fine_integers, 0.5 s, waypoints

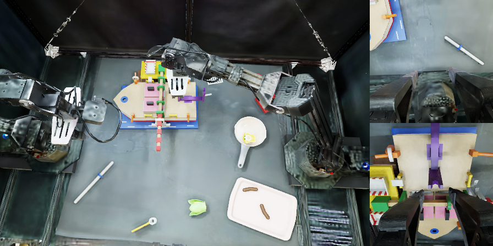R 195 28 155, 3 -3 -100, -100 -8 -3, 35. L 9 276 236, 0 -17 -99, -100 0 0, 45. Camera -208 -18 899, 35 2 -94, 6 -100 0
19532,2831,15527,23035,-21308,655,3463,886,27626,23560,21328,-21373,1806,4452

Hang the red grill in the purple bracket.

22574,-4583,20008,23745,-20136,1831,3630,891,27629,23588,21318,-21381,1816,4506
